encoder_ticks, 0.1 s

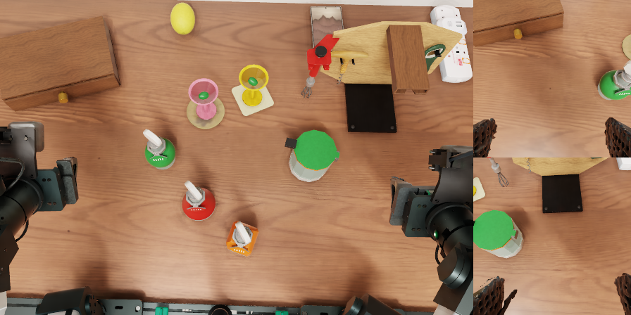R joints -30 46 58 -61 -22 -24, 220 -308 258, 71 1 -71, 2 -100 0, 79. L joints 10 47 55 -55 7 6, 239 279 246, 69 3 -72, 5 -100 0, 80. Camera 47 -26 869, 32 1 -95, 3 -100 0
1708,2577,2704,1354,1802,1779,79,2163,2580,2673,1425,2123,2116,80

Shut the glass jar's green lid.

1708,2577,2704,1354,1802,1779,80,2161,2579,2688,1420,2135,2126,80
